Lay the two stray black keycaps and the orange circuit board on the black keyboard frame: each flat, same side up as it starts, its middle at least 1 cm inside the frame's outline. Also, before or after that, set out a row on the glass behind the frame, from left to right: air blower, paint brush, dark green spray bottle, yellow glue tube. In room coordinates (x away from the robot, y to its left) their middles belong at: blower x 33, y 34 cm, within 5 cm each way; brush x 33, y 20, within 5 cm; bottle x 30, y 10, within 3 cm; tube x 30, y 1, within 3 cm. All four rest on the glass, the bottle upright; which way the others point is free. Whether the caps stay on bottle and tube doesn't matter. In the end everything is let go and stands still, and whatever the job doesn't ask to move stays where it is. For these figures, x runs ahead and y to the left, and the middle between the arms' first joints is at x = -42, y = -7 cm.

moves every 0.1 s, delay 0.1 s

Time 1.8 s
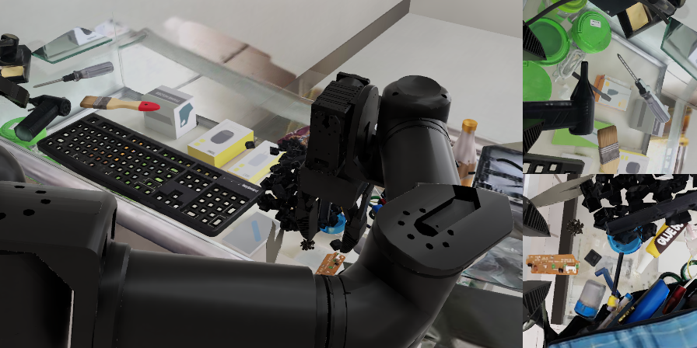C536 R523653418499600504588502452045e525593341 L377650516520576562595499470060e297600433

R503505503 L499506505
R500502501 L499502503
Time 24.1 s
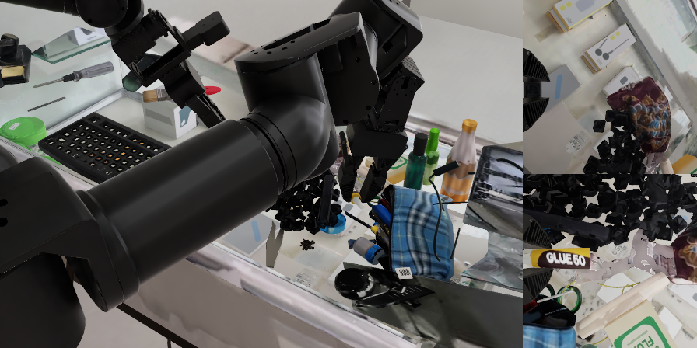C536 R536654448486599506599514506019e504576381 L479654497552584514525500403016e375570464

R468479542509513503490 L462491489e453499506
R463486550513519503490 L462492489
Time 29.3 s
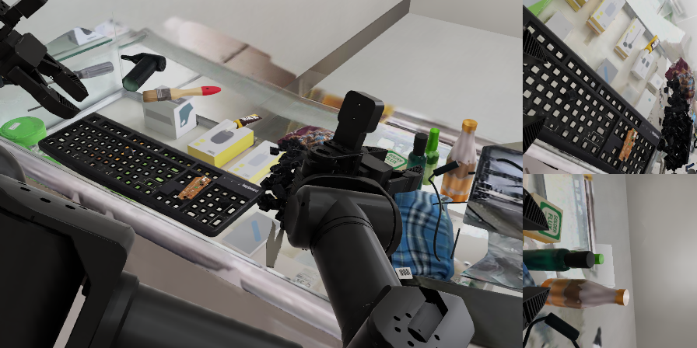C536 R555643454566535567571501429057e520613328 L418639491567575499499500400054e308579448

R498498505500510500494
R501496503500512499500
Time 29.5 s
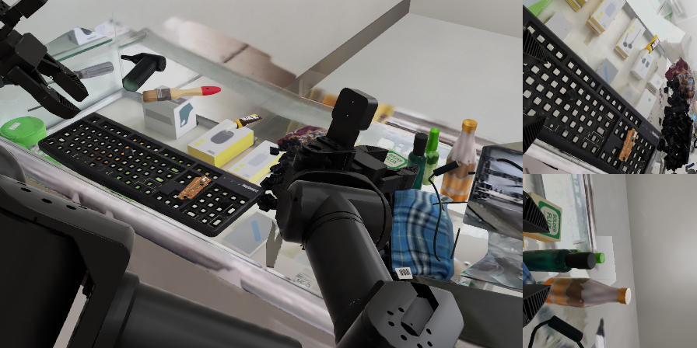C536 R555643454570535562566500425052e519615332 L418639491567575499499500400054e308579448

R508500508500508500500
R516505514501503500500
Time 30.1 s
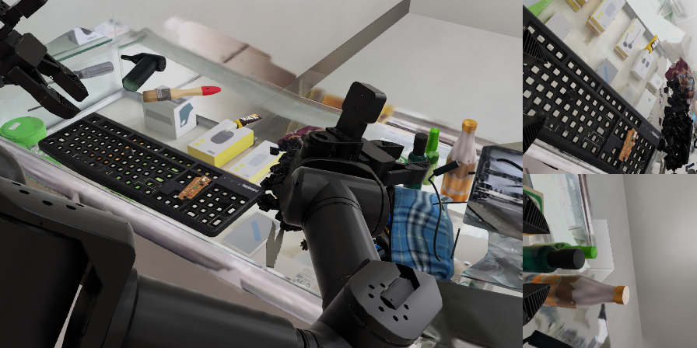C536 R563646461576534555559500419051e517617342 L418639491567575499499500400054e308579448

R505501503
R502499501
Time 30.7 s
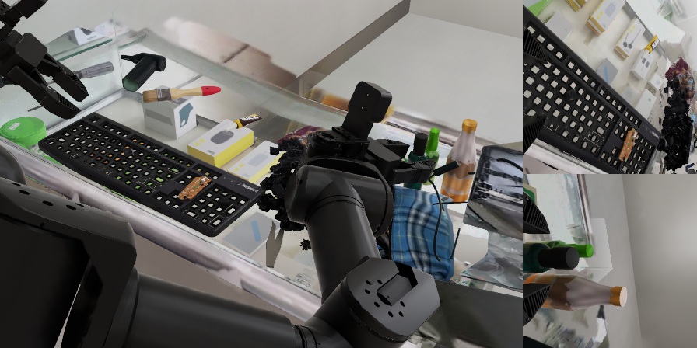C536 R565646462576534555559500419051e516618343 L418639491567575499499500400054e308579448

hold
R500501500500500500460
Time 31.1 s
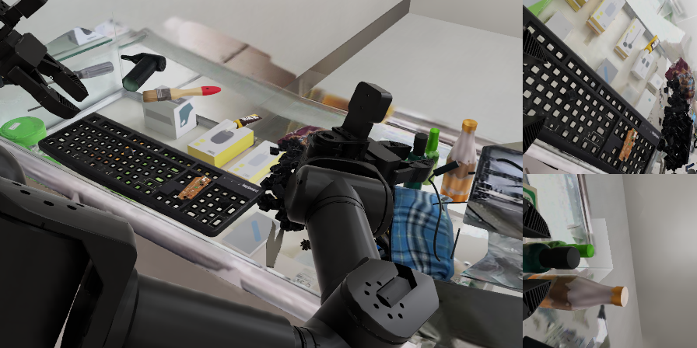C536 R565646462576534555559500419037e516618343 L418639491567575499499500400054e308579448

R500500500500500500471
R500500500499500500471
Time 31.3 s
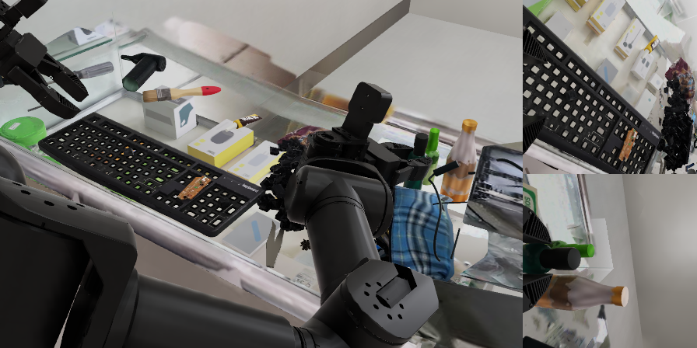C536 R565646462576534555559501419031e516618343 L418639491567575499499500400054e308579448

R500500500500500500471
hold
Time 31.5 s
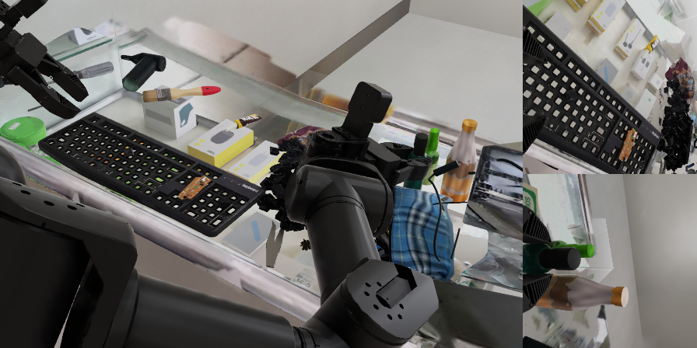C536 R565646462576534555559500419031e516618343 L418639491567575499499500400054e308579448

hold
hold
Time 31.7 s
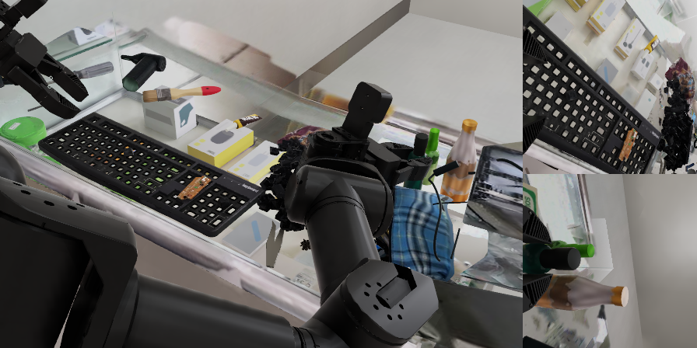C536 R565646462576534555559500419031e516618343 L418639491567575499499500400054e308579448

hold
R500492500
R500485500
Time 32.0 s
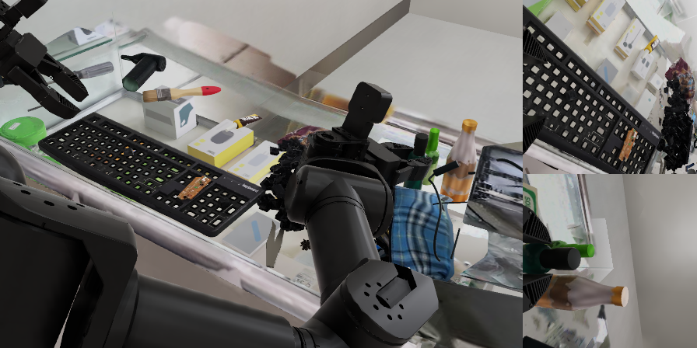C536 R565646462576534555559500419031e516618343 L418639491567575499499500400054e308579448

R498472502
R497464505
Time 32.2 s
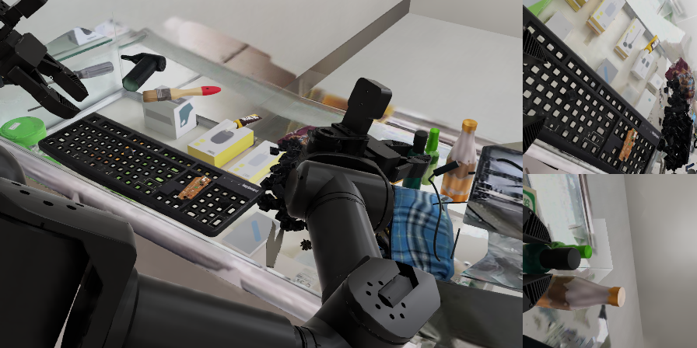C536 R564644462576535555559500419031e516617343 L418639491567575499499500400054e308579448

R479463518501496500490
R462467529501492500490
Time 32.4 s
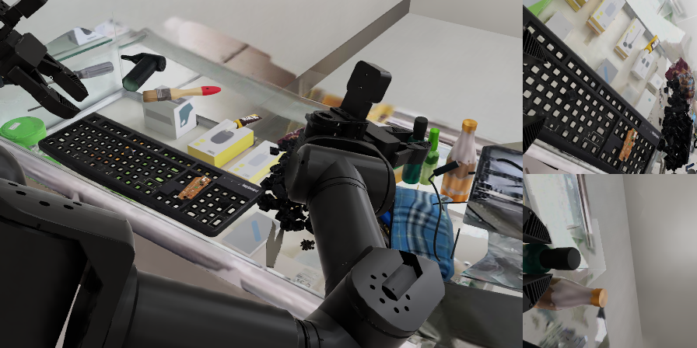C536 R562637463576535555559500419031e517615345 L418639491567575499499500400054e308579448

R448476539501486500490e491503521
R445485540500483499490e489506521
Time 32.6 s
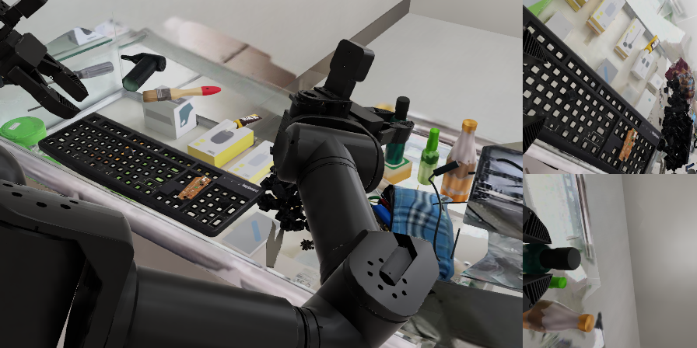C536 R553632470571535561565500424031e516614348 L418639491567575499499500400054e308579448

R444493540501481500490
R444496540501480500490
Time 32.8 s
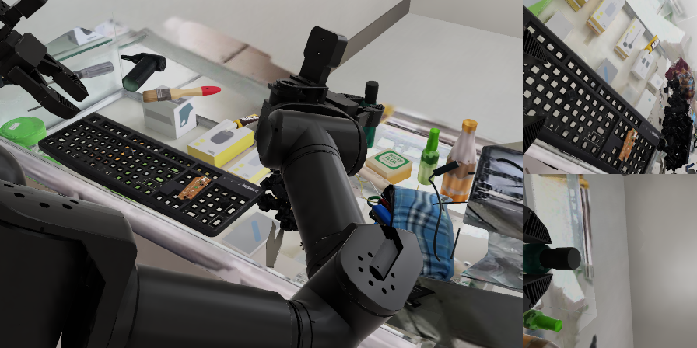C536 R542630479562535570575500433031e514615353 L418639491567575499499500400054e308579448

R445498540500479499490
R445501540500478499490
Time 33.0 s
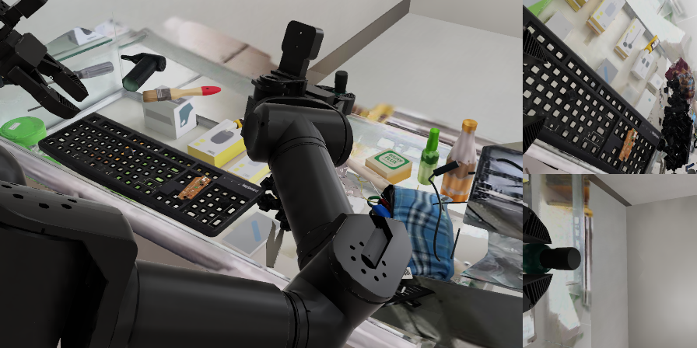C536 R530630488551535579584501446031e513615356 L418639491567575499499500400054e308579448

R446503540500478499490e486501522
R445505540500478499490e483502525
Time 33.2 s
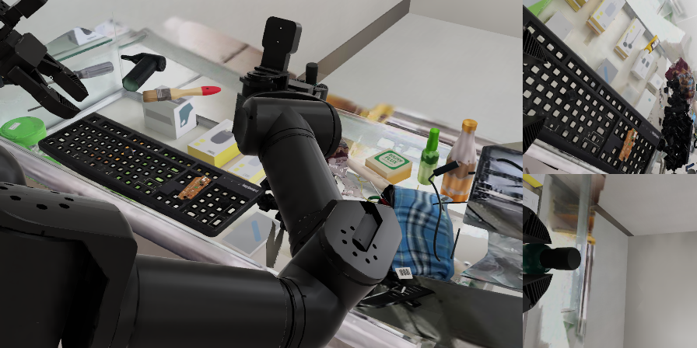C536 R518631496537535586592500461031e511615361 L418639491567575499499500400054e308579448

R446507539500480501490
R448509538500481500490
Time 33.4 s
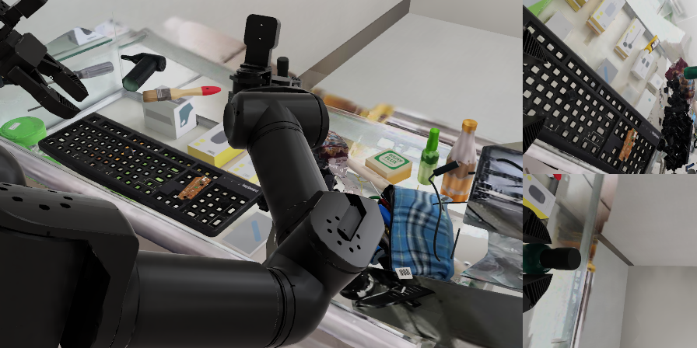C536 R506632505522535591597501476031e507615366 L418639491567575499499500400054e308579448

R448510539500483499490
R448512539500486499490
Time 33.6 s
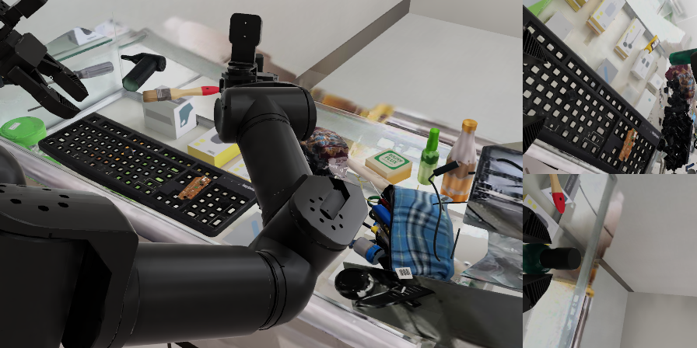C536 R494635513509535593600501490031e503614372 L418639491567575499499500400054e308579448

R452514536500491500490
R457517533500495500490
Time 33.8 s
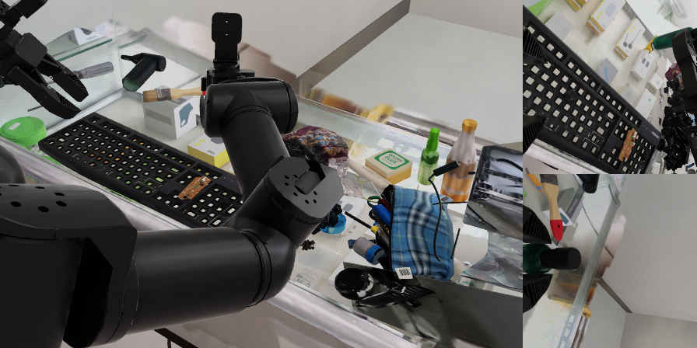C536 R483637521500535594600501500031e496612379 L418639491567575499499500400054e308579448

R472519523
R484519513
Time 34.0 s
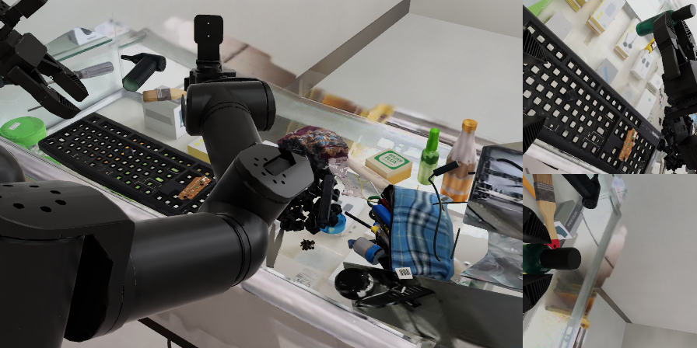C536 R474641527496535594600501503031e489612385 L418639491567575499499500400054e308579448

R497515506
R499512501
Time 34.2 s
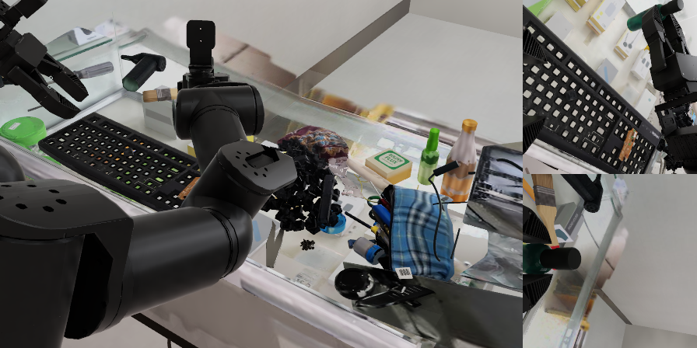C536 R472645529497535594600501503031e485612387 L418639491567575499499500400054e308579448

R502504500
hold
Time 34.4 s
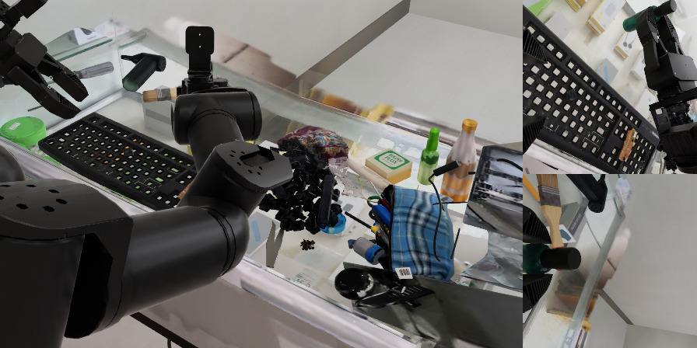C536 R472647529497535594600501503031e484612388 L418639491567575499499500400054e308579448

hold
hold
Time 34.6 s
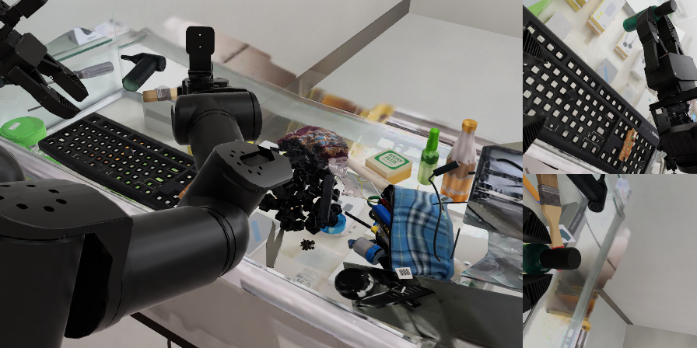C536 R472647529497535594600501503031e484612388 L418639491567575499499500400054e308579448

R500500500500500499525
R500500500500500499525
R500500500500500500522
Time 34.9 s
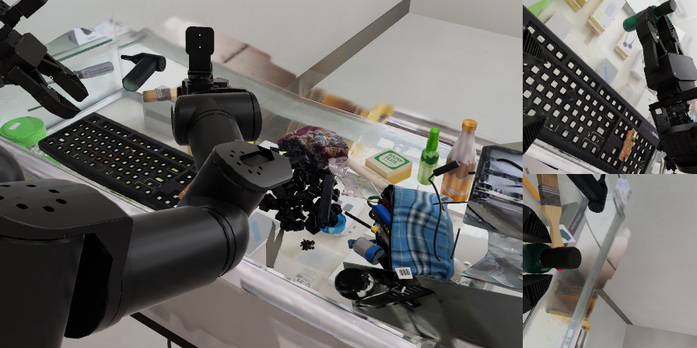C536 R472647529497535594600501503039e484612388 L418639491567575499499500400054e308579448

R501498500500500500510
R501496492
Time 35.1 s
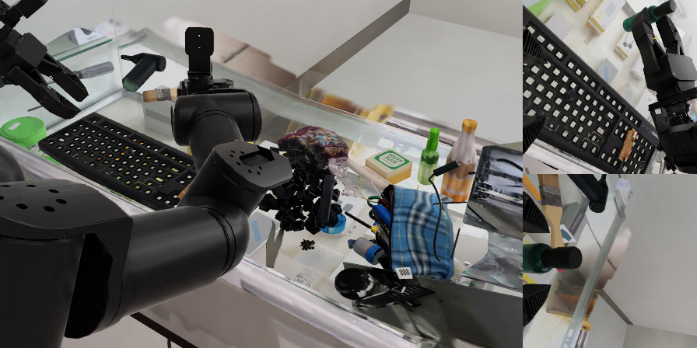C536 R472647529497535594600500503053e484613388 L418639491567575499499500400054e308579448

R501494485
R500491474e531502479
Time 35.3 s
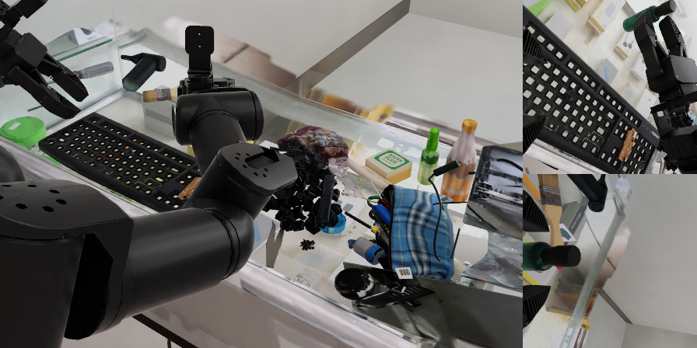C536 R473646527497535594600500503055e487613386 L418639491567575499499500400054e308579448

R498486466e536502473
R498476455
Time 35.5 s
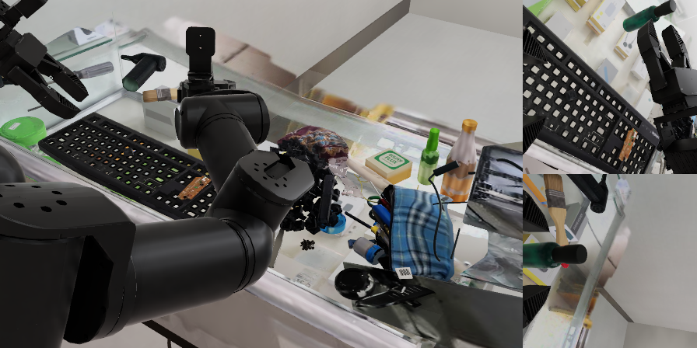C536 R473644521498535594600501502055e493614381 L418639491567575499499500400054e308579448

R495468447
R497468452
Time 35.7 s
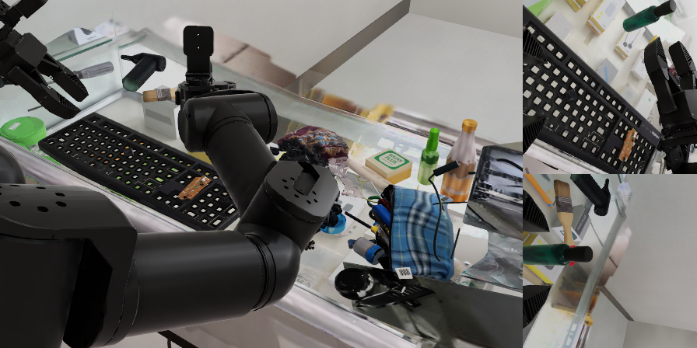C536 R474639512498535593600500502055e501614374 L418639491567575499499500400054e308579448

R496472460
R497481472
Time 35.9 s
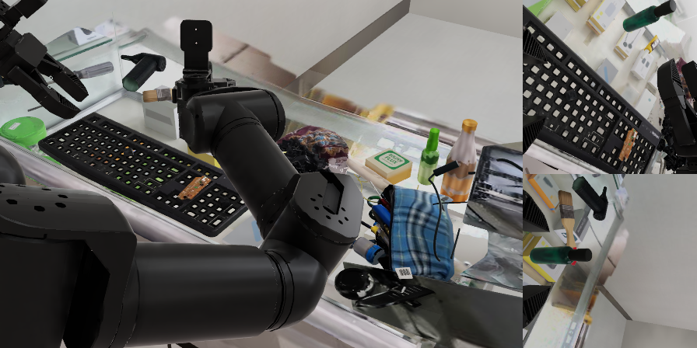C536 R473633502498535594600500502055e507613367 L418639491567575499499500400054e308579448

R498488483
R498496492e501505495
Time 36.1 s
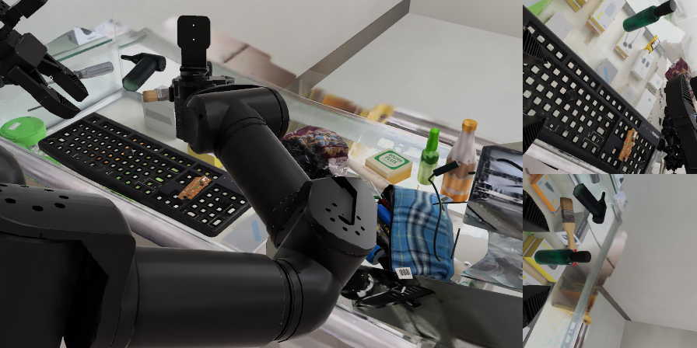C536 R473629497497535594600500503055e510613364 L418639491567575499499500400054e308579448

R499499497e498505498
hold
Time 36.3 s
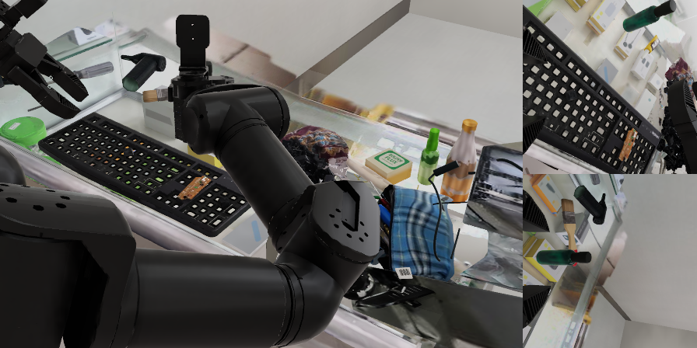C536 R473628496497535594600500503055e510613363 L418639491567575499499500400054e308579448

R498500500
hold
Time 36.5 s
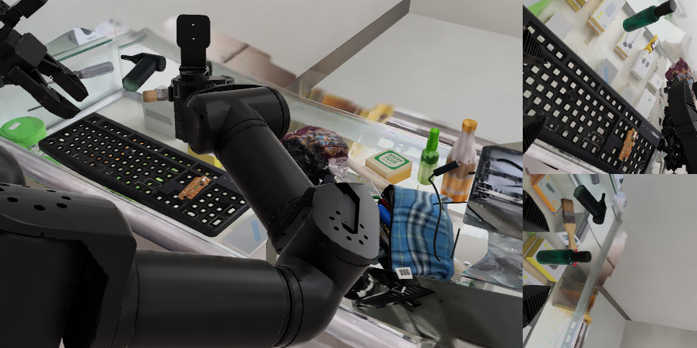C536 R473628496497535594600500503055e510613363 L418639491567575499499500400054e308579448

hold
hold
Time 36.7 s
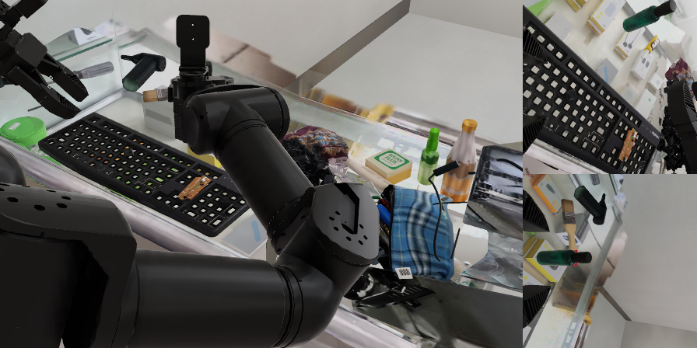C536 R473628496497535594600500503055e510614363 L418639491567575499499500400054e308579448

hold
hold
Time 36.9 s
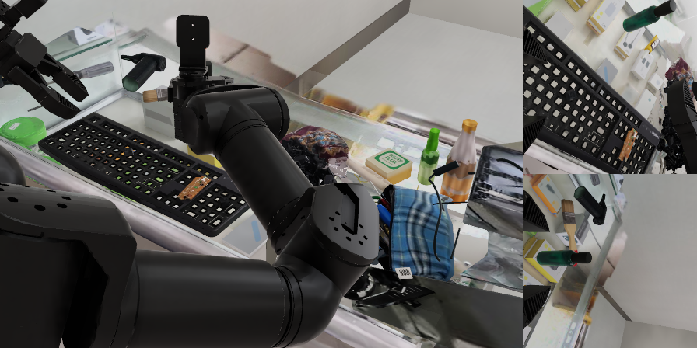C536 R473628496497535594600500503055e510614363 L418639491567575499499500400054e308579448

hold
hold
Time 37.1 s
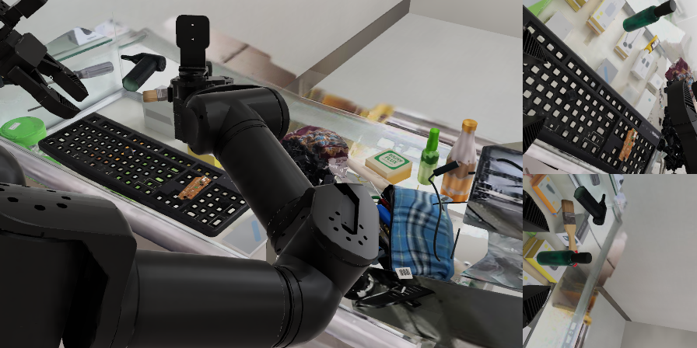C536 R473628496497535594600500503055e510614363 L418639491567575499499500400054e308579448

hold
hold
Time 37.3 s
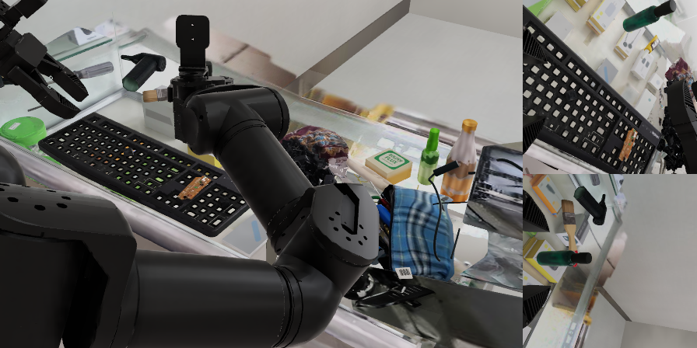C536 R473628496497535594600500503055e510614363 L418639491567575499499500400054e308579448

hold
hold
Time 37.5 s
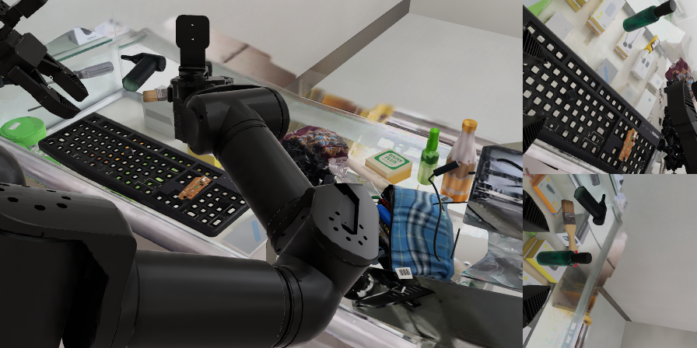C536 R473628496497535594600500503055e510614363 L418639491567575499499500400054e308579448

done
